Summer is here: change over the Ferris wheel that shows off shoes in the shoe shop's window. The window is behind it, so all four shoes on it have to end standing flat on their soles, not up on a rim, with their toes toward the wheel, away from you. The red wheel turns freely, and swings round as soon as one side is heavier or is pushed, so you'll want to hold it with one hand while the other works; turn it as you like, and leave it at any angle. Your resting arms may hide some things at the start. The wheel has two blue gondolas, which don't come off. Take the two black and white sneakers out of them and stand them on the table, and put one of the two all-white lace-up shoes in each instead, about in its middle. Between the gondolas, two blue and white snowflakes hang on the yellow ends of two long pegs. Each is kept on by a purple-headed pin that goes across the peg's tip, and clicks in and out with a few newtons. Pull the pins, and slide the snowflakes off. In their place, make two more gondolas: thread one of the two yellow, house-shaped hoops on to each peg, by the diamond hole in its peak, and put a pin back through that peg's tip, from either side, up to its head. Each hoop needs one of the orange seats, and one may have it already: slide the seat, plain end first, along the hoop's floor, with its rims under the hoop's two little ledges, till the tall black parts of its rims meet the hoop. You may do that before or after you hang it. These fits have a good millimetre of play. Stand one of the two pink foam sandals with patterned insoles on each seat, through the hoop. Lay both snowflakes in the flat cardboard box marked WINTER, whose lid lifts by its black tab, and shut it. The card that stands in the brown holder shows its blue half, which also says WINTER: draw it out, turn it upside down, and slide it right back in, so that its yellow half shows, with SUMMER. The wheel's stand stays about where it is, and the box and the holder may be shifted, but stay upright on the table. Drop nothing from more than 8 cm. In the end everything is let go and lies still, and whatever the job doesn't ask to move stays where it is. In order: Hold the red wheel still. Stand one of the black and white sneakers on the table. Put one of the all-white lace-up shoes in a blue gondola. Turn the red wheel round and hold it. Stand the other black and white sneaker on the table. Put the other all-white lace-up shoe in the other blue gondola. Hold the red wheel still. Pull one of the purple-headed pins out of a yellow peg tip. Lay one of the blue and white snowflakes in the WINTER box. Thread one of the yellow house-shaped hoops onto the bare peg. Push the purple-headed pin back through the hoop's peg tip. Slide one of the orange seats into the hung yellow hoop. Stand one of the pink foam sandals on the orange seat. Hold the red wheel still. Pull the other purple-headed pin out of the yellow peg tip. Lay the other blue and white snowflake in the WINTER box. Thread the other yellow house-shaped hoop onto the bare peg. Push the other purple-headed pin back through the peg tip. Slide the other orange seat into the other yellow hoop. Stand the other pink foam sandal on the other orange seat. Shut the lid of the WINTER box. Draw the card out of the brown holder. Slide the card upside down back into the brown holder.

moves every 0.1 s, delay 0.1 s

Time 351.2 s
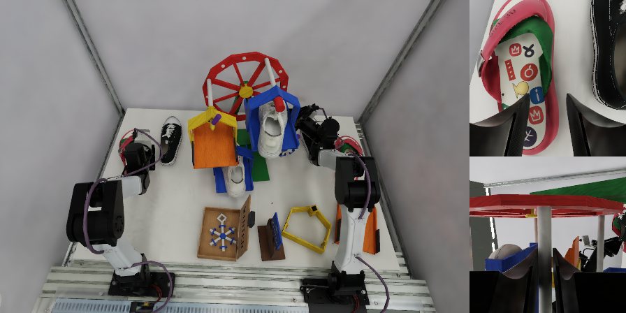C556 R542672420425479563471596498014 L413720397477547585597519516040

R495508499 L490497518504497500500
R495508499 L489490520505497500500
R495508499 L490488517505497500500
R495508499 L490489515504497500500
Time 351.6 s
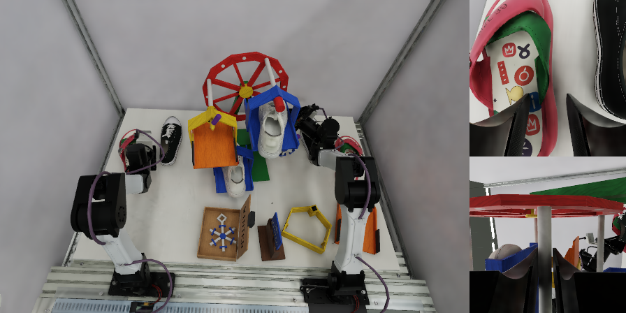C556 R542672420425479563471596498014 L412723400476547585597519517040

R495508499 L491491515504497500500
R495508499 L490492517504497500500
R495508499 L490493517504497500500
R496507499 L490493514503497500500
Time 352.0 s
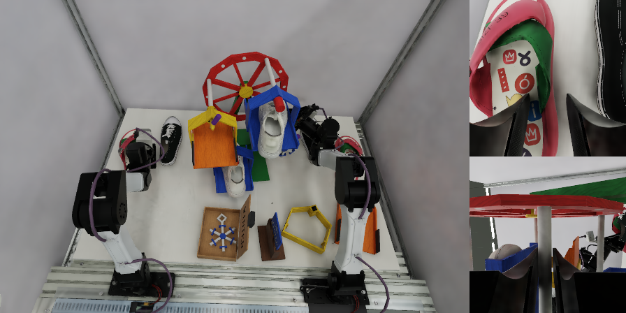C556 R542672420425479563471596498014 L411723403476546586597519517040

R495508499 L491493511502497500500
R495508499 L492493508502497500500
R496507499 L492493507502497499500
R496508499 L492493506502497499500
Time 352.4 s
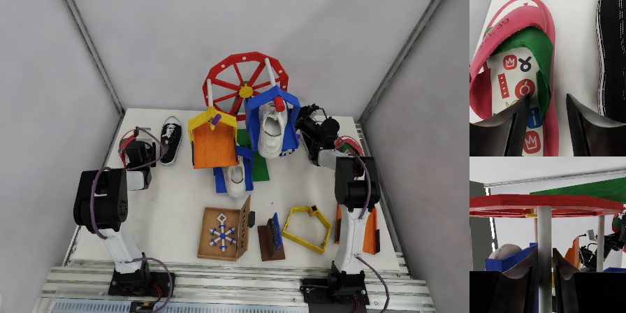C556 R542672420425479563471596498014 L411723404476545586597519518040

R495508499 L492493506502497500500
R496508499 L493494505
R495508499 L497495504
R495507499 L499497502
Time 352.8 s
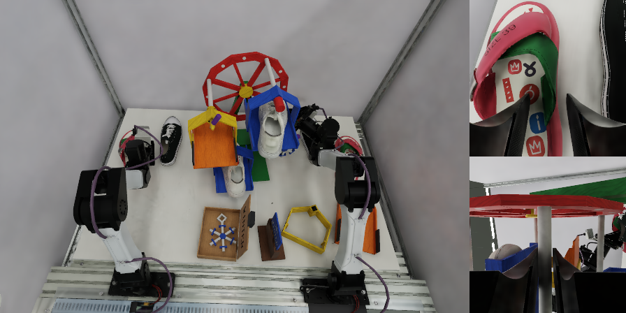C556 R542672420425479563471596498014 L410722405475543586596519519040

R495508499
R496508499
R495508499 L499502498
R496507499 L499502498
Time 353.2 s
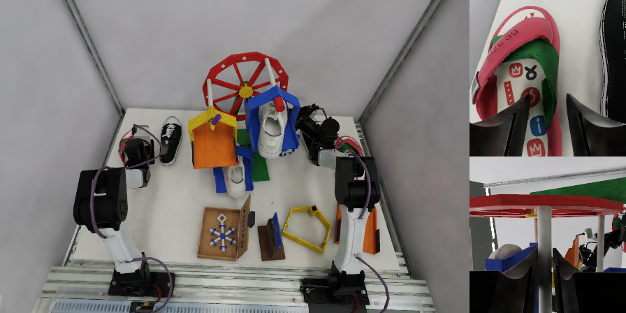C556 R542672420425479563471596498014 L409721406474543587596518520040

R496508499 L500502499
R495507499 L500502499
R495508499 L500502499
R495508499 L501502499
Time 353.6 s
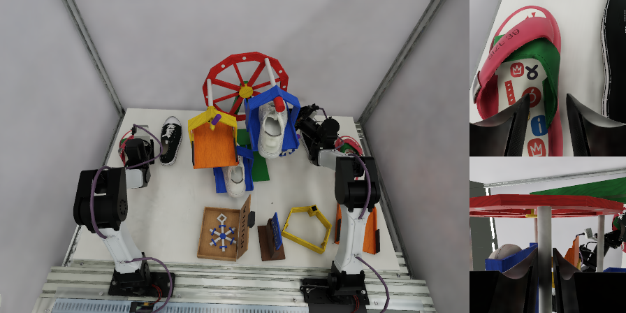C556 R542672420425479563471596498014 L409721406474543586596518520040

R496508499
R495508499
R495507499 L501501499499501500460
R495508499 L500501499499501500460
R495507499 L501500499500501500474
R495508499 L500500499500500500491
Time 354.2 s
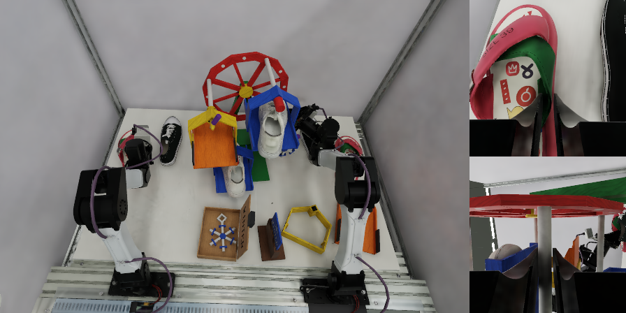C556 R542672420425479563471596498014 L409721406474543586596518520010

R496508499 L500500500500500500491
R495507499 L500500500500500500491
R495507499
R495507499
R495508499
R496507499
R496508499
R495508499
R495508499
R496507499
R495507499 L500485500
R495508499 L500471499
R495508499 L502456495
R495507499 L505443490501501500491
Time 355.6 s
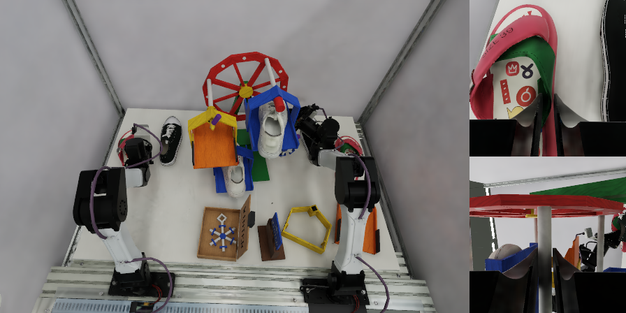C556 R542672420425479563471596498014 L410721404474547584596519519010

R495508499 L513429480505503502491
R495508499 L519421472508505503491
R495507499 L526424461507506504494
R495508499 L530433454506507505494
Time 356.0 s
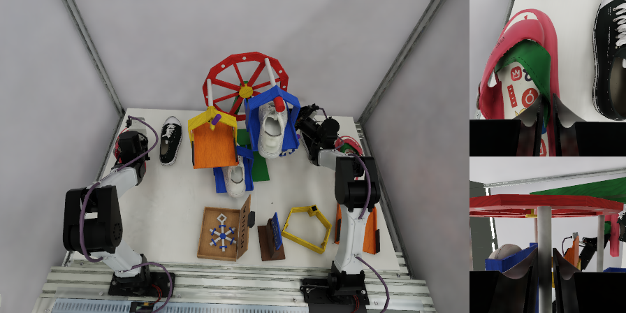C556 R542672420425479563471596498014 L413699398476542587597518518007

R495508499 L530445449502507505494
R495508499 L527453448500506506494
R495508499 L526454448500505506494
R495507499 L525453449500505506494
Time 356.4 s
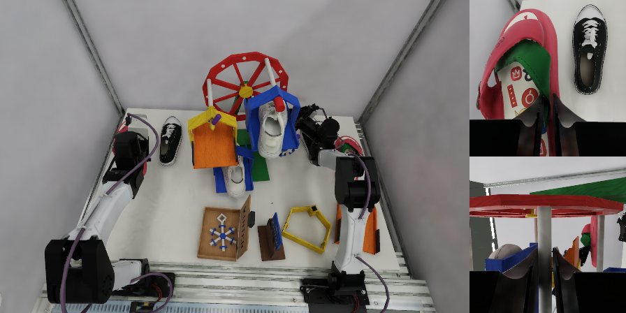C556 R542672420425479563471596498014 L423681383482538591597520511007

R495508499 L524449450501505506494
R496508499 L523442452503505506494
R496508499 L522437452504504506494
R495507499 L521437451504504506494
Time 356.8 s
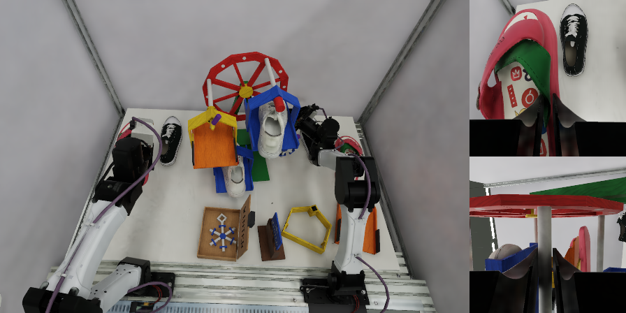C556 R542672420425479563471596498014 L432666369488536592597524503007

R495507499 L519440450504503506494
R495508499 L517444449503502506494
R496508499 L519452450502501505494
R496507499 L519458451501499504494
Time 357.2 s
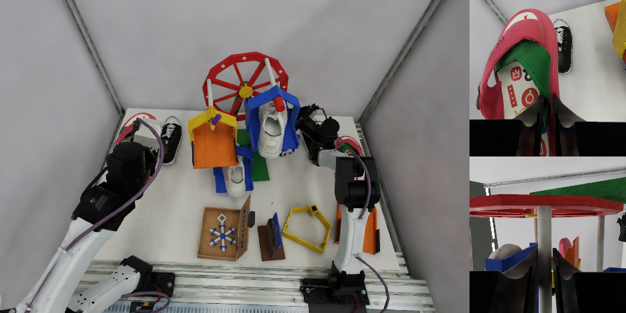C556 R542672420425479563471596498014 L443648354496532595596529494007

R495507499 L519473457500498502494
R495508499 L518485464499495502494
R496507499 L512495473499493502494
R496507499 L516502478498493502494
